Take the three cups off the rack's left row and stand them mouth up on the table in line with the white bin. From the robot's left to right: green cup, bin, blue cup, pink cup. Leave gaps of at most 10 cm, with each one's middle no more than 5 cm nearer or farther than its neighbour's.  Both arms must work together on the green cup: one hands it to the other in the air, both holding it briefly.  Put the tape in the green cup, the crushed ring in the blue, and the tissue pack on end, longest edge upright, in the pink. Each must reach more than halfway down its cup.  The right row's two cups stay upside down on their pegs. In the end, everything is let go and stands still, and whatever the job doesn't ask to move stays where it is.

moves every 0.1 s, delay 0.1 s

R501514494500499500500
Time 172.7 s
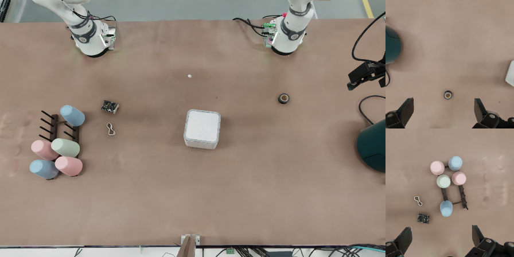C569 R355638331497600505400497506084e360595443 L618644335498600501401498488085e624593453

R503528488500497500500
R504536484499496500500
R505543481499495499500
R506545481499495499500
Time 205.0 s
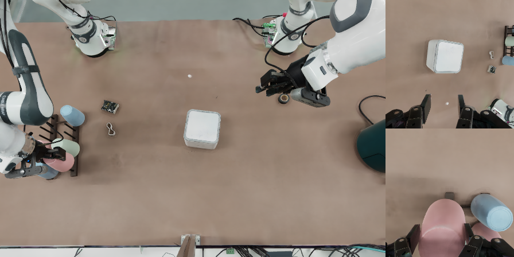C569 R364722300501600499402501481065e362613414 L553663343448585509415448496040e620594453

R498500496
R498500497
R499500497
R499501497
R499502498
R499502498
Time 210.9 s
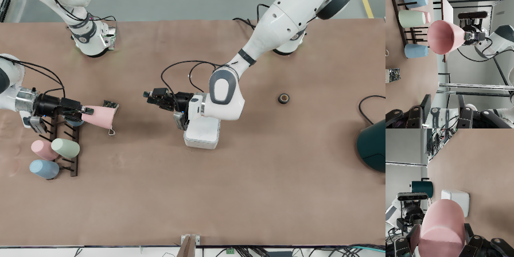C569 R411694337594533490466594496065e357597438 L453693355403510522490401501040e592626412

R521487534498507481490 L490493491501500506500
R520487534498508482490 L491493491502500506500
R520488533498508482490 L492493491502500506500
R520488533499508482490 L492493491502501506500
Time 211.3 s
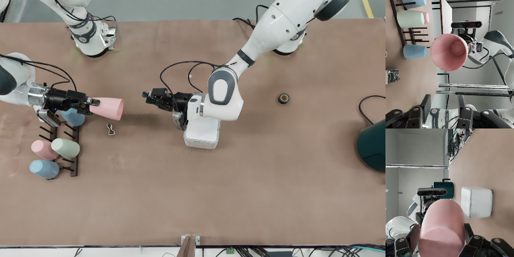C569 R417691343598516488484599497065e357597439 L453693355403510522490400502040e592627412

R518489532499508483490 L492493492502501506500
R515491528499507486490 L494494492501500505500
R512493524499507488490 L496496493501500503500
R507496517499506492490 L499497496
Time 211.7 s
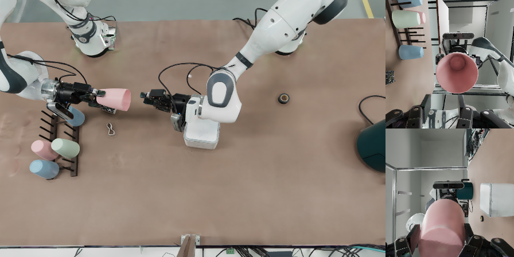C569 R424688351599498484502600497065e358597439 L451692354403506522494400501040e591629411

R505497515500506494490 L501497498
R505499513500506495490 L503498500
R505499513500506494490 L503499502
R506500513500505494490 L502500503
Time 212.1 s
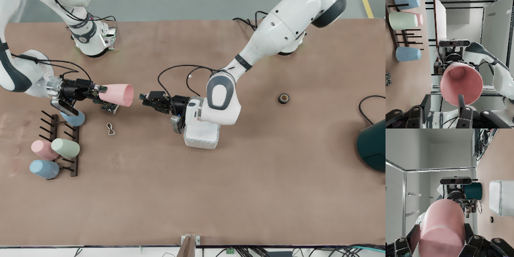C569 R426686353598490483509600497065e358597439 L450691352402504522496400500040e591631409

R506501513500505494490 L501501504
R506502512500505495490 L501501504
R505504510500505496490 L502501503
R503505508500505497490 L502501503
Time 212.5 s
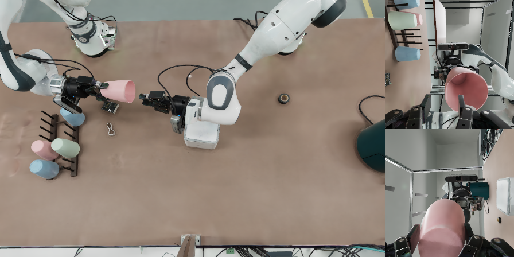C569 R428684356597485482515599497065e358597438 L450691352402504522496400500040e591631409

R501506506500505498490 L502501503
R500506505500505499490 L502501503
R500506504500504500490 L502501503
R500506505501504500490 L502501503
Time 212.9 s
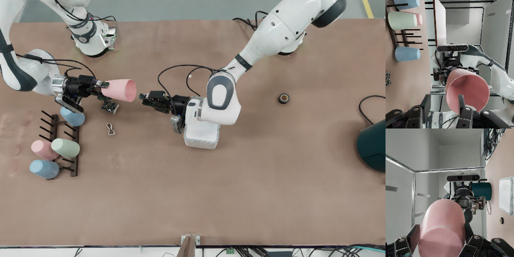C569 R428684357597483481517599496065e358597438 L450691352402504522496400500040e591631409

R501506505501503500490 L502501502
R500504504 L502501502
R500502502 L502501501
hold
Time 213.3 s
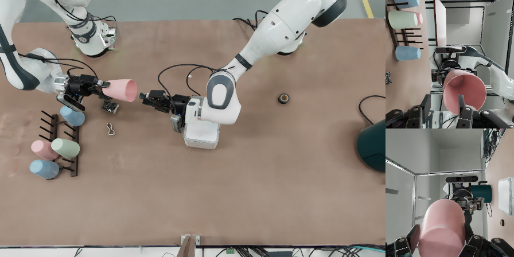C569 R428686358596482478517598497065e358597438 L450691353403504522496400500040e591631410

L501501499
L501501499
hold
hold
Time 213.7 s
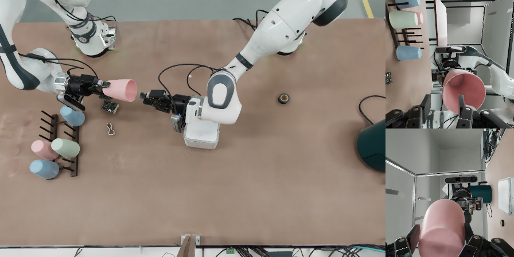C569 R428686358596482478517598497065e358597438 L451691353403505522495400500040e591630410

hold
hold
hold
hold
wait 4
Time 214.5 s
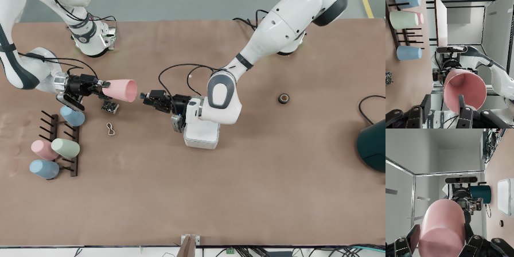C569 R428686358596483478516599496065e358597439 L451692353403505522495400501040e591630410

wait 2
L496500501
L494501502
L491501503
L491501503
L489500502
L488500501
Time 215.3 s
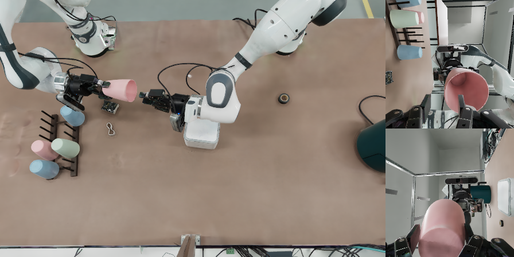C569 R428686358596483478517599496065e358597439 L450692354403506523494400501040e591630410

L487499500
L487499499
L486499498
L485499498
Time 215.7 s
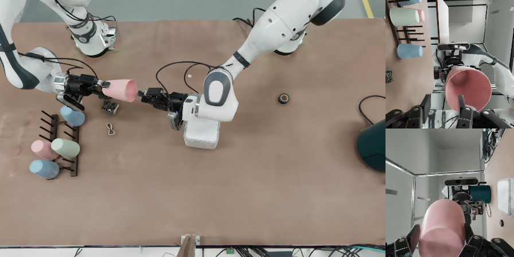C569 R428686358596483478517599497064e358597439 L448692356403507523493400501040e590630411

L484499497
L485499496
L484500496502499502500
L484501496502499503500
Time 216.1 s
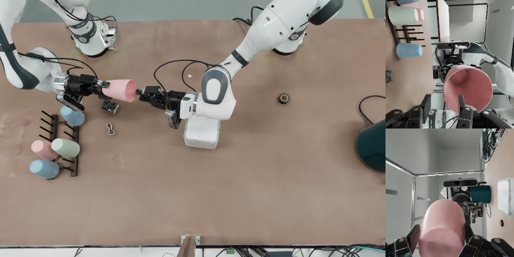C569 R428686358596483478517599497064e358597439 L446692357403507523493400502040e589630411

L482502496502499503500
L483502494502499503500
L482502494502498503500
L482502494502498503500
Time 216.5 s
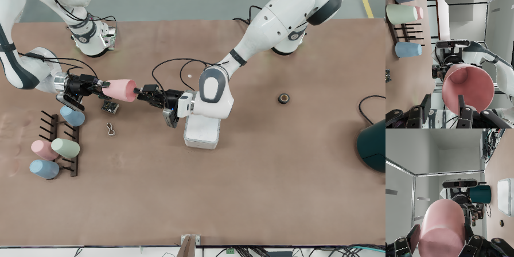C569 R428686358596483478517599497064e358597439 L444692359403508523493400503040e588631412

L481502494502498503500
L482502494503499503500
L485502492503498503500
L487502491503498503500
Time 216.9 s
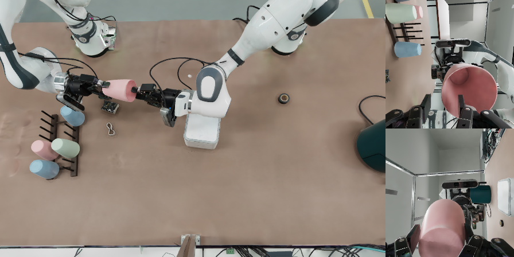C569 R428686358596483478517599497064e358597439 L442692360403508524493400503040e587631412

L489501491503498503500
L490500491503498503500
L490500491503498503500
L491500492502499503500
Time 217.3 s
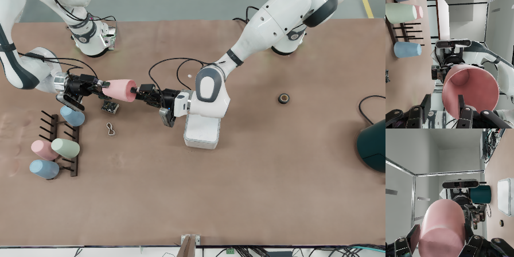C569 R428686358596483478517599497064e358597439 L441693359403507523493400502040e586633411

L492500493
L495498495
L497497497
L500496500
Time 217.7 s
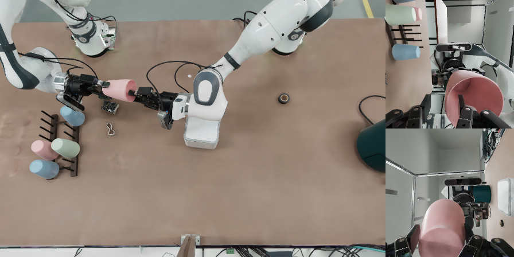C569 R428686358596483478517599497064e358597439 L439694357403505522495400501040e585636410

L501496501
L502497502
L502499502
L503499502
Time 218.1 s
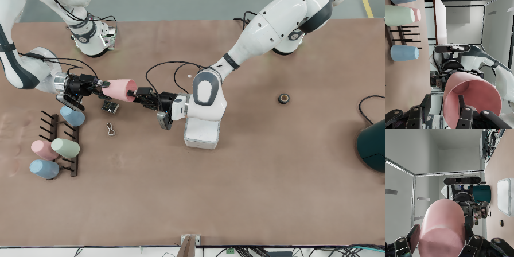C569 R428686358596483478516599497064e358597439 L439693357403504522496400501040e585636410

L503499502
L503499502
L503499502
L503499502
L503499502
L503499502
L503500502
L503500502
L503500502
L502500501
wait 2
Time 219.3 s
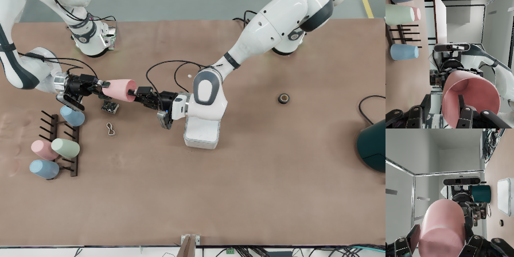C569 R428686358596483478516599497064e358597439 L439692357403505523495400501040e585635410

hold
hold
hold
L500500499500499500460
L500500499500499500460
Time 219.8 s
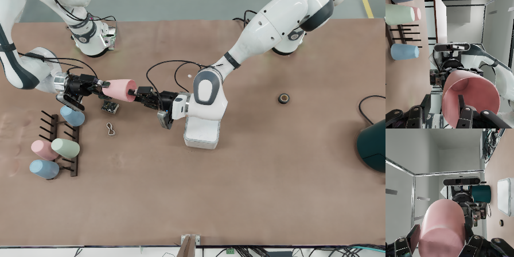C569 R428686358596483478516599497064e358597439 L439692357403505523495400501040e585635410

L500501500500500500461
L500501500500500500476
L500500500500500500492
hold
